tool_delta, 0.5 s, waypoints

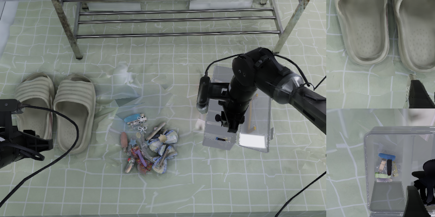R 168 676 316, 0 100 -1, 19 1 98, 30. L -288 593 226, -1 86 51, 100 -1 2, 20. Camera 761, 0 89 45, 100 0 0

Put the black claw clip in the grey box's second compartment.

R499500509501498501515 L500500500500500500499
